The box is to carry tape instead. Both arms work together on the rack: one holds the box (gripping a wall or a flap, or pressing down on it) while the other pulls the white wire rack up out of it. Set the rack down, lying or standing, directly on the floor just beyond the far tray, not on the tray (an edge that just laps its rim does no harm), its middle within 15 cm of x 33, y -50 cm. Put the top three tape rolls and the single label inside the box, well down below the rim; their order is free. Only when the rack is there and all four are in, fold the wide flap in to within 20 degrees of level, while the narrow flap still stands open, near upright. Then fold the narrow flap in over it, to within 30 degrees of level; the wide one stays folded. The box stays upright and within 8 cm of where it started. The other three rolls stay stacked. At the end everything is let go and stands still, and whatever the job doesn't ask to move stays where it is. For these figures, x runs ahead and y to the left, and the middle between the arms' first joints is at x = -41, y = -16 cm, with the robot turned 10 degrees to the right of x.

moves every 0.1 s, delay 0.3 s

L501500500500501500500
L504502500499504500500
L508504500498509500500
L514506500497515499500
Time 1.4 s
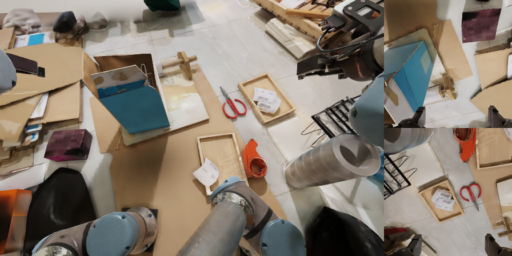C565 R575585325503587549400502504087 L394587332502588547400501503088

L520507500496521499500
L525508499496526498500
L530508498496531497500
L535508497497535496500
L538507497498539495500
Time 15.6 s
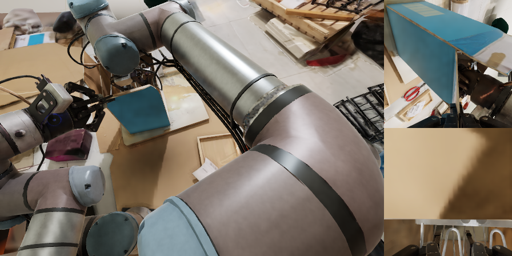C565 R452633348507600501403507476036 L445599321552548571474430567003

hold
R500500500500500500475
R500499500500500500475
R500499500500500500475
hold
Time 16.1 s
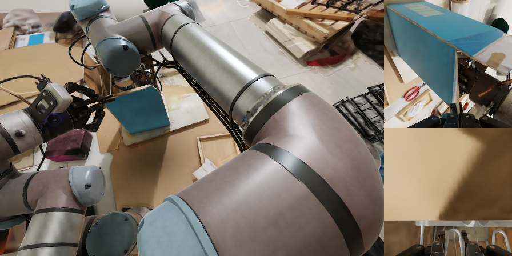C565 R452634348507600501403507477025 L445599321552548571474430567003

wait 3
R500493500
R500488500
R500482500
R500477501
R500474501
R500473501
R500476501
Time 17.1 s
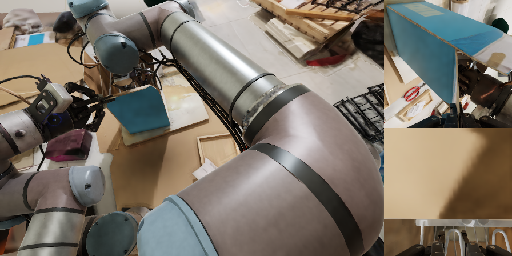C565 R452632348508600501403507477024 L445599321552548571474430567003

R500476501
R500476501
R500474501
R500473501
R500473500
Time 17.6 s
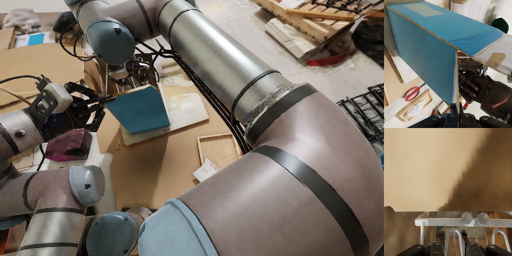C565 R452626348508600501403507477024 L445599321552548571474430567003

R500472500
R500476500
R500476501
R500476501
R500474501
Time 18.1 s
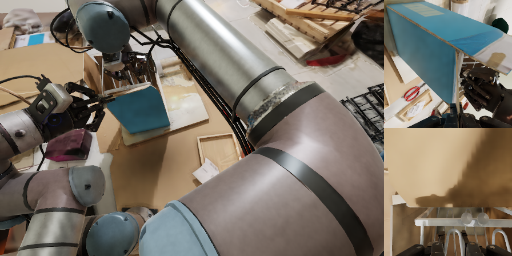C565 R452619348508600501403507477024 L445599321552548571474430567003

R500473501
R500473500
R500473500
R500477500
R500477501
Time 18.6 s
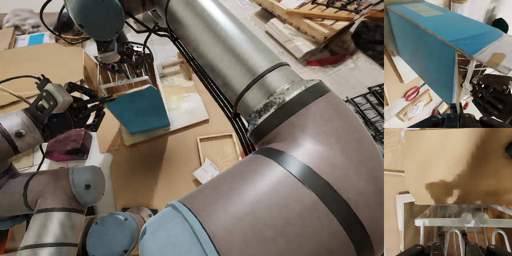C565 R452612348507600501403507477024 L445599321552548571474430567003

R500477501
R500477501
R500476501
R500475501
R500475501
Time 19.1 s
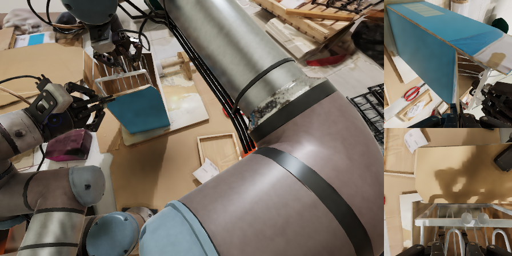C565 R452604348507600501403507477024 L445599321552548571474430567003

R500478501
R500478501
R500478501
R500477501
R500476501
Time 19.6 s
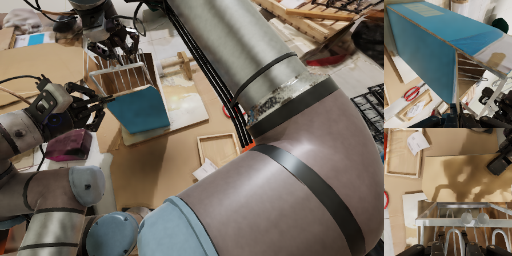C565 R452597348507600501403507477024 L445599321552548571474430567003

R500475501
R500475501
R500478501
R500478501
R500478501
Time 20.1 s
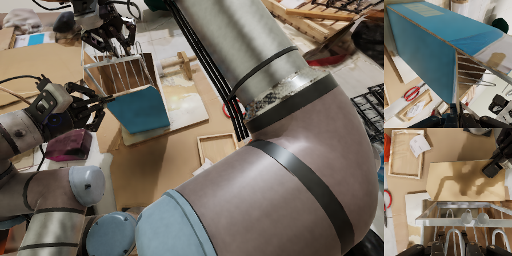C565 R452591348507600501403507477024 L445599321552548571474430567003

R500477501
R500476501
R500475501
R500475501
R500478501
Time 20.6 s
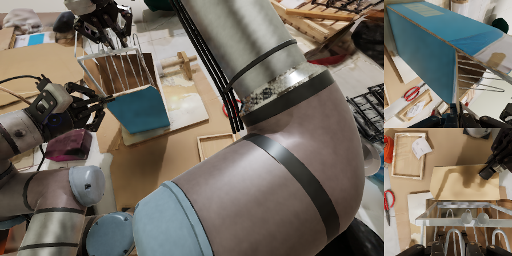C565 R452583348507600501403507477024 L445599321552548571474430567003

R500478499502500501490
R501478497
R501478496503500501490
R501477494504500501490
R501481495503500501490
